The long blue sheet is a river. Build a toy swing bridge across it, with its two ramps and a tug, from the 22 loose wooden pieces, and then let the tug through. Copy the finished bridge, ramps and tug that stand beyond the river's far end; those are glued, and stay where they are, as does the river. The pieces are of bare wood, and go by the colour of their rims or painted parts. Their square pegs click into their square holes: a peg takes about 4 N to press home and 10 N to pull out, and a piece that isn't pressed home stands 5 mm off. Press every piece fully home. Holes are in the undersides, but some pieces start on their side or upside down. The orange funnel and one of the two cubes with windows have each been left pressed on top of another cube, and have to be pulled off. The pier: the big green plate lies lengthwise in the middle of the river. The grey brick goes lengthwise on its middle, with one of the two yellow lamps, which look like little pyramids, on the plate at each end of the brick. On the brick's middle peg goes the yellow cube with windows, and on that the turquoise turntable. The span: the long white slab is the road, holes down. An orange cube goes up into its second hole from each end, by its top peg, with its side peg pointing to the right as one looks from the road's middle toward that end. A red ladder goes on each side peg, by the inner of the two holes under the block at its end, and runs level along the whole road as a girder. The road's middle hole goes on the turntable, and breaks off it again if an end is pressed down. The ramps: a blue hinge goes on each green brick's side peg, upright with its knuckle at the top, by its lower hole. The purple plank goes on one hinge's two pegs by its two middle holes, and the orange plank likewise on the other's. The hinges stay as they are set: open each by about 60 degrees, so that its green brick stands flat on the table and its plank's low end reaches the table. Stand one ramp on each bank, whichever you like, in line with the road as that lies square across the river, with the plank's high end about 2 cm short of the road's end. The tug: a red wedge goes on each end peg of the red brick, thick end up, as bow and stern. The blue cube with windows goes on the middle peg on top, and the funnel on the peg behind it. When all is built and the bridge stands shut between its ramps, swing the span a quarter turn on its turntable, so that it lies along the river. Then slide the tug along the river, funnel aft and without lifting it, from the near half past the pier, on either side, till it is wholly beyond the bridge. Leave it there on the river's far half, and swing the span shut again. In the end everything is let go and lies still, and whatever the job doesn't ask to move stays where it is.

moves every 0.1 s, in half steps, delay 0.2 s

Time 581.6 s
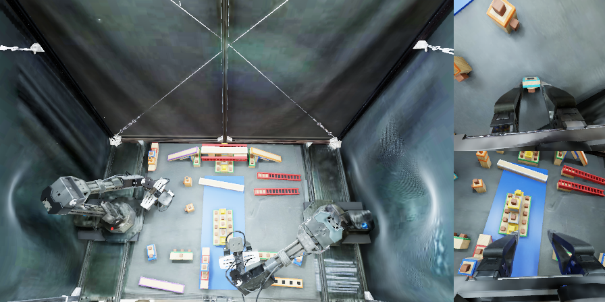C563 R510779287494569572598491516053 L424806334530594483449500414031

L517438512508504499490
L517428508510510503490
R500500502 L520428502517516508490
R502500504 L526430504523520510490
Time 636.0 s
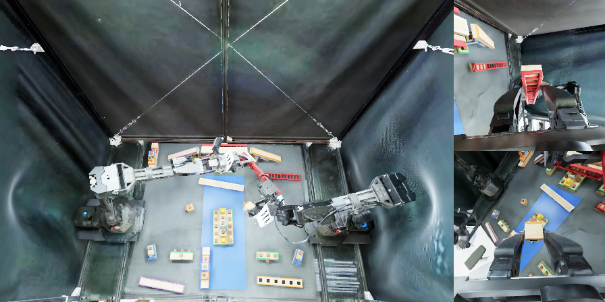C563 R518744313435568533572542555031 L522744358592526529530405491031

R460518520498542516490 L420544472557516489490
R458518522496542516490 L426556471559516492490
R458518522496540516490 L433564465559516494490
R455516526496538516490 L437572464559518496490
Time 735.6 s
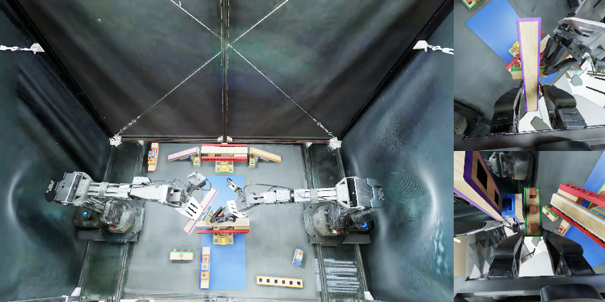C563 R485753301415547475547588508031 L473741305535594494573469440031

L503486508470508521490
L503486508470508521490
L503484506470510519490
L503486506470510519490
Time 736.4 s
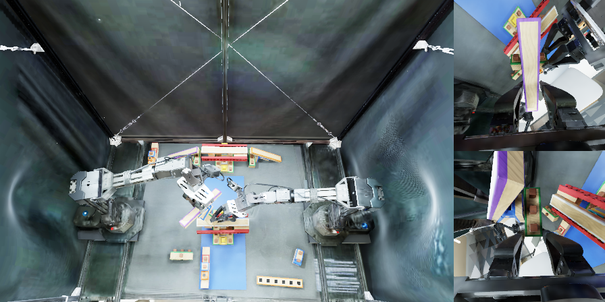C563 R485754302415547476547588508031 L473737308507592462573469439031

L502484504470510519490
L501486506470510519490
L501486506472510517490
L500486504477508512490
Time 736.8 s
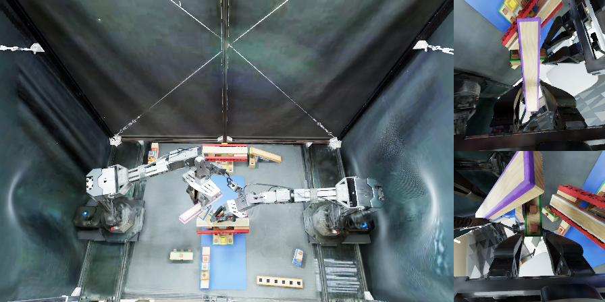C563 R485754302415547476547588508031 L473735310493585448573469439031

L500488502481504508490
L498490500487502505490
L498490500492500501490
L498490498494498499490
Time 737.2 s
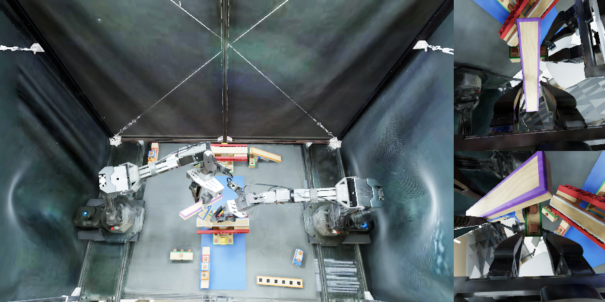C563 R485754302415547476547588508031 L474735310487581443573469439031

L498488498494498499490
L498490500
L498490498
L498492500
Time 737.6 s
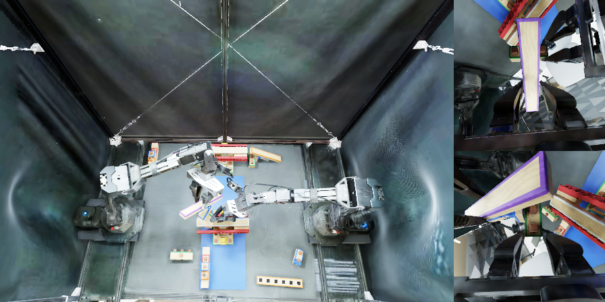C563 R485753302415547476547588508031 L474734310487580442573468440031

L498496498
L498496498
L498496498
hold
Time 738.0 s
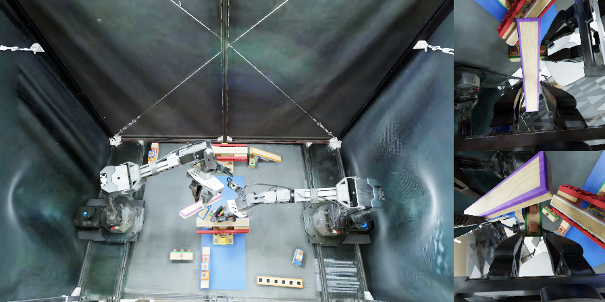C563 R485753302415547476547588508031 L474734310487579441574467441031

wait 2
L500498498500502498515
L498498498500502498515
L500500500500500500513
R502492500 L498504502
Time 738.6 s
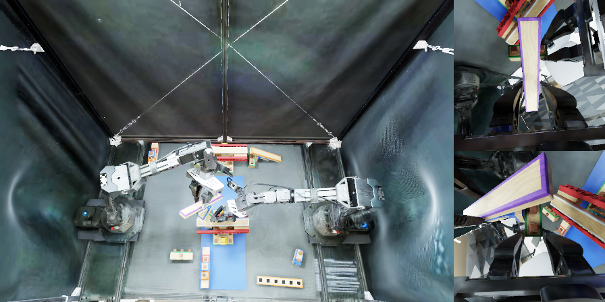C563 R485755302416548476548588508031 L474733310488579440573466441043

R500492500 L498504502
R502492500 L498504502
R502492500 L498504502
R500492500 L498502502
R502494500
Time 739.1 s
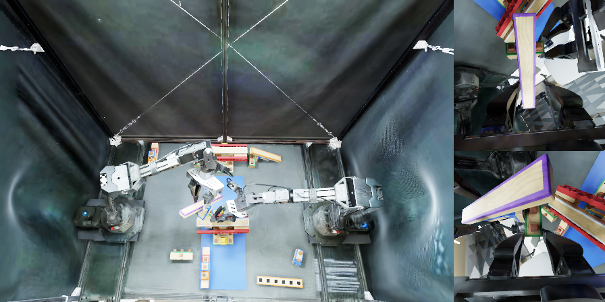C563 R485755302416548476548587508031 L474733310488579440573466441045

R502494498
R500494498
R502498496 L501492510
R505500494502496500490 L504480520502500500500
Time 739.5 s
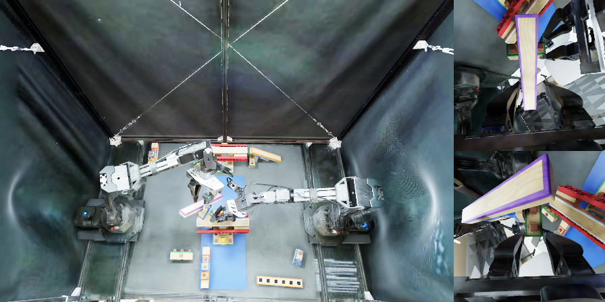C563 R485754302415548476547588508031 L474733310488579440573467441045

R520496478508486503490 L504478520506500501500
R536494463514478505490 L502486518506498503500
R545490454517472510490 L497498512508498503500
R547494448517470510490 L496506504508498503500
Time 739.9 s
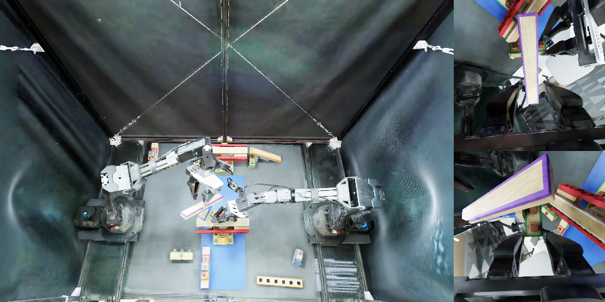C563 R489753300416547472544588516031 L473729312488582443572468439045

R556492439517464512490 L490508499510498503500
R565494434521460514490 L485504493510498501500
R575494433522454518490 L483504488510500503500
R579500433524452518490 L485506489510500503500
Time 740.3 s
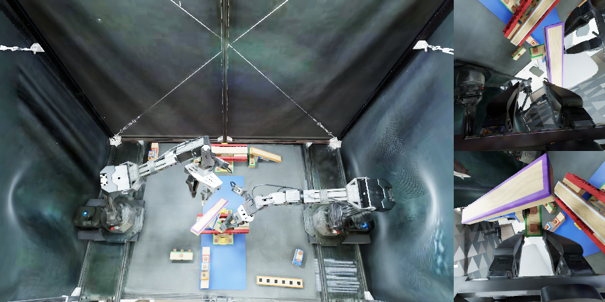C563 R497750293418544463533588534031 L472729313488584447573472438045

R578506441524450520490 L487506493508500503500
R577512447526448521490 L489506493506502503500
R572520457524450520490 L490506495
R569524468524450518490 L492508495
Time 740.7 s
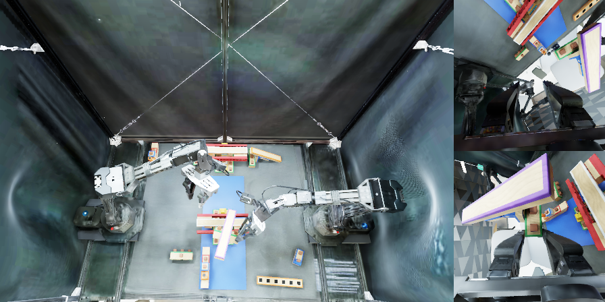C563 R510750283426542447507583555031 L469729311487587452573475436045

R564530480524452518490 L496510498
R561532488524450518490 L500510498
R557538497522450518490 L502512498
R554542503522450518490 L502512496498502502500
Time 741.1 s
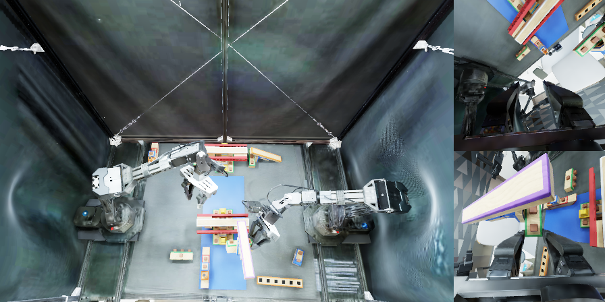C563 R522753278439543433476570567031 L469730311487587453573476436045

R549548515522452518490 L503516494498502500500
R546554520523452516490 L505518492498502498500
R539556530523452514490 L505520490500500496500
R535558537523450514490 L503520490501498494500
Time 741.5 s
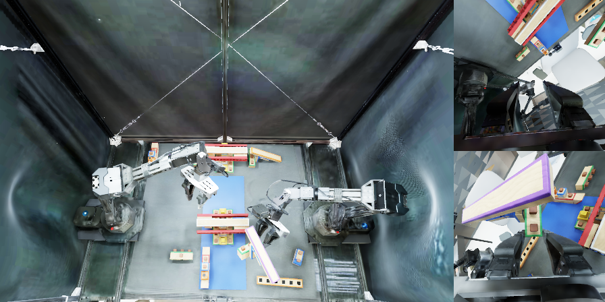C563 R530759281454547425446552566031 L469732311488587452573475436045

R524556544525450516490 L503522490503496494500
R517556552524452518490 L503524490505496492500
R510558559524452518490 L501524492505496494500
R508560565525452516490 L499524492505498494500
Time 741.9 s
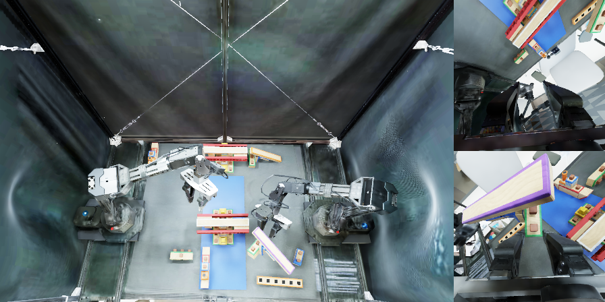C563 R536769288471557423422533553031 L470734309493588453573473438045

R505564569525452516490 L498518496
R501564570524452518490 L500512498
R502562568523456516490 L500508500
R500560566521458514490 L500508498
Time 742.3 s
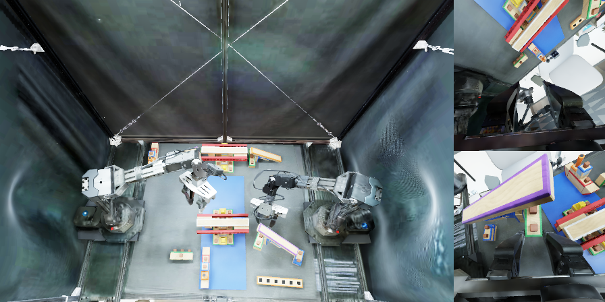C563 R537780300486567427406514531031 L470736308496589455574472438045

R499556556515464509490 L500508498
R495552548511468507490 L500508498
R489556533508478505490 L500506498
R482560520504486502490 L500506500
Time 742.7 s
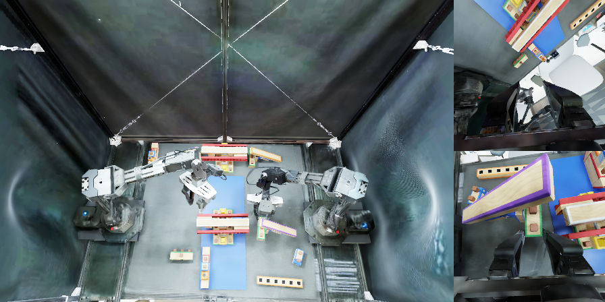C563 R537790311497575434400502508031 L470737308496589455573472438045

R483550508500494500490 L500504502
R486538503
R492520497
R495508493
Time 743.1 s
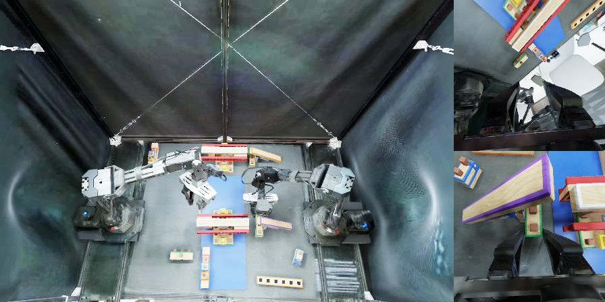C563 R535798314499577436400500502031 L470737308496589455573472438045

R499504492
R497502492
R497502492
R499502492
R499502492
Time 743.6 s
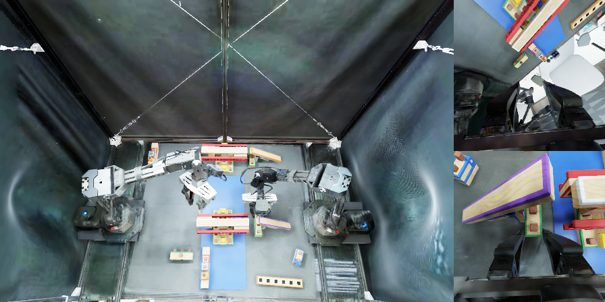C563 R534799314499577436400500502031 L470737308496589455573472438045

R500500496
hold
hold
hold
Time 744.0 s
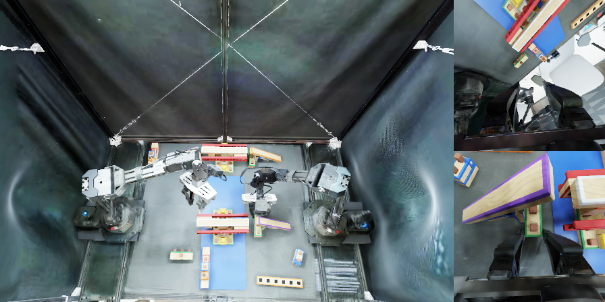C563 R534799314499576435400501502031 L470737308496589455573473438045

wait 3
R494506499504500498490
R490512499
R484516500508500501490
R484520502510500501490
R488522503508500501490
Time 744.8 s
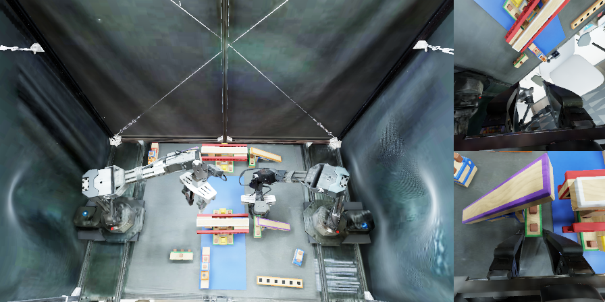C563 R533800313500577436400501501031 L470737308495589455573473438045

R494522503
R497520506
R500520504
R498512504
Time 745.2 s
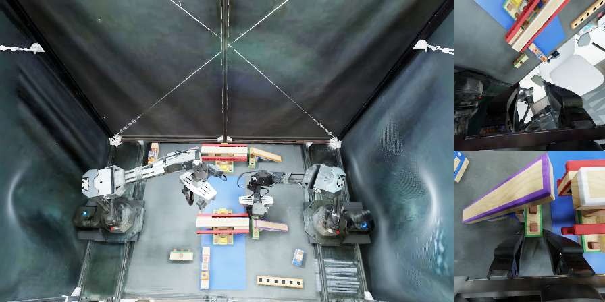C563 R531804313500579439400501502031 L470737308495589455573473438045

R500506504
R500504502
R502506502
R500504504
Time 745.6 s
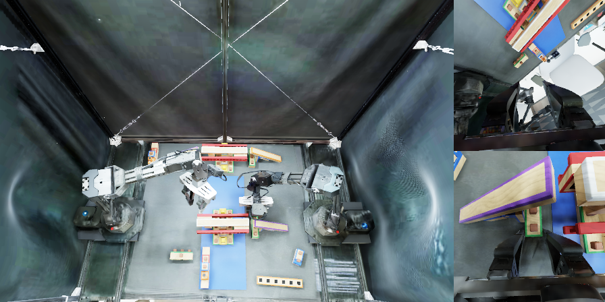C563 R531805313500579439400501501031 L470737308495589455573473438045

R500504502
R500504502
R500504502
R500504502
hold
R502504502
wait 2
R500504500
R502504500500500500524 L501512488502502500519
R502504502500498500524 L498524478504506500519
R502502500500500500520 L493554449512516497512
L487574428518524496500
L472592411523534490500
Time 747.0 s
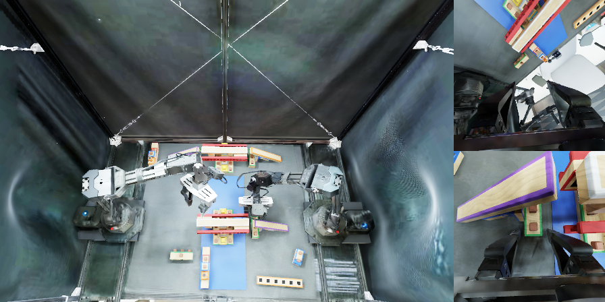C563 R531806314500579439400501501053 L469742305493590458572475435063

L462602410527540489500
R495482512502500502500 L450606417528546485500
R490466523504500504500 L441608422528550485500
R494440544506502505500 L430606435528554481500
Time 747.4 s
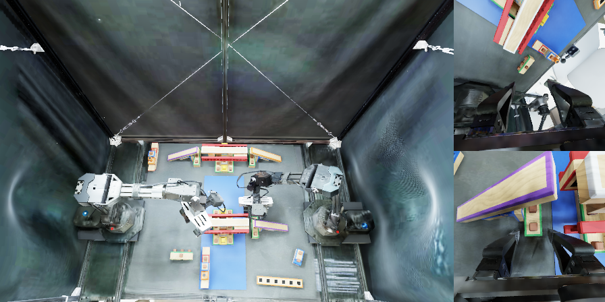C563 R531805313500579439400501501053 L463761289489596474553483417064

R500422560510504503500 L423606442528558481500
R518414564520508502500 L424594457524560478500
R534414564528510501500 L427588465522560480500
R540428548528510501500 L446578479513544485500
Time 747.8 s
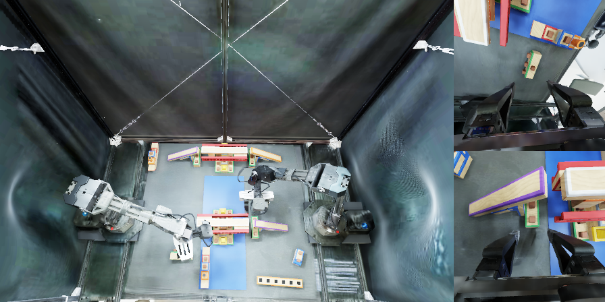C563 R532794321498582443400500503053 L449780278493600493520494402064

R545450534524510498500 L465572489509530489500
R538474520516510496500 L484556500505514494500
R531486513511506495500 L496542502502506496500
R519498508504504496500 L500526504
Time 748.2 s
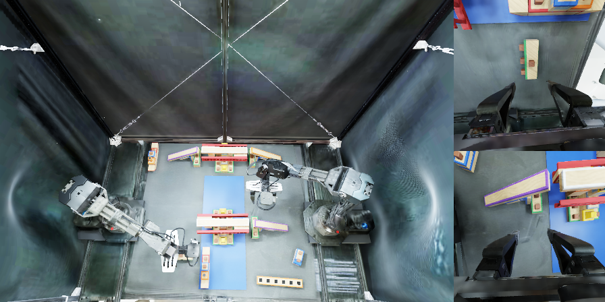C563 R538784327495590456400498508053 L441792275500600499498499400064

R510500505 L502514504
R506502505 L500510504
R506502505 L500508504
R506504503 L500506502
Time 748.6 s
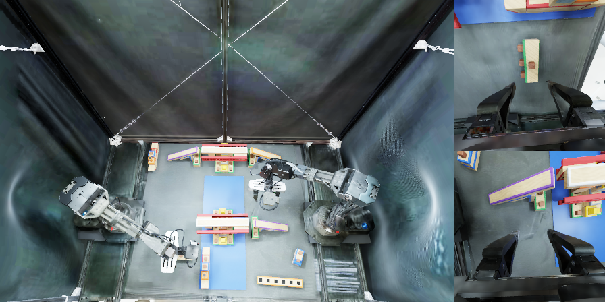C563 R540783328495591458400499509053 L441794275501600499498499400064

R504502502 L500506502
L500504502
hold
hold
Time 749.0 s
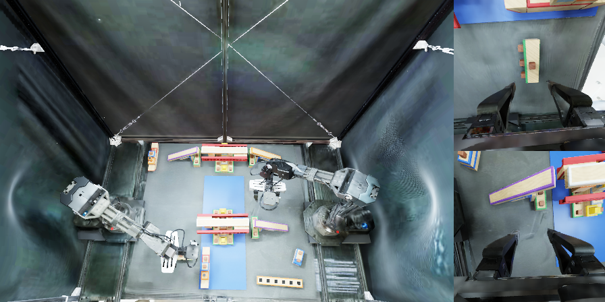C563 R540783328495591458400499509053 L441795275501600500498500400064

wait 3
L502514500
L502526500
L502542500
L502550500
L500544502
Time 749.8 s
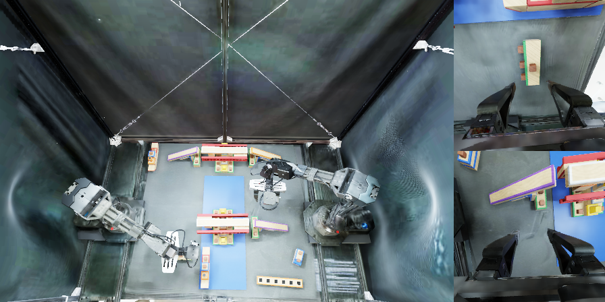C563 R540783328495591458400500510053 L441800275501600500497500400064

L500532502
L500516502
L500506502
hold
